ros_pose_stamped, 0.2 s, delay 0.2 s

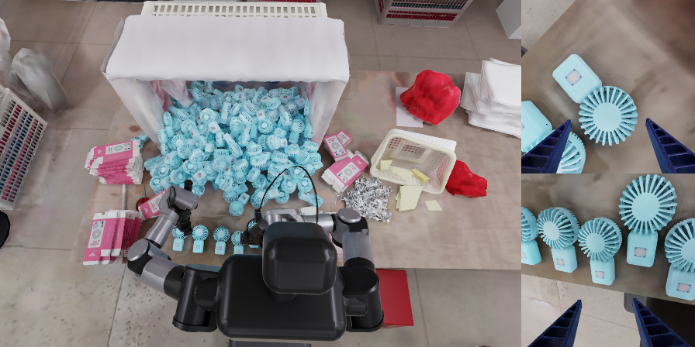R 197 101 135, 2 34 -94, 0 -94 -34, 56. L 267 438 63, -29 28 -92, 69 72 0, 83. Camera -8 58 1348, 41 0 -91, 2 -100 1
right_pose: {position: {x: 0.1973, y: 0.1015, z: 0.1350}, orientation: {x: -0.985, y: -0.001, z: -0.009, w: 0.175}}
right_gripper: {position: 0.0561}
left_pose: {position: {x: 0.2674, y: 0.4376, z: 0.0626}, orientation: {x: -0.363, y: -0.909, z: -0.078, w: 0.190}}
left_gripper: {position: 0.0834}

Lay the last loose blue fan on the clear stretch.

right_gripper: {position: 0.0565}
left_pose: {position: {x: 0.2957, y: 0.4263, z: 0.1344}, orientation: {x: -0.365, y: -0.909, z: -0.081, w: 0.182}}
left_gripper: {position: 0.0844}
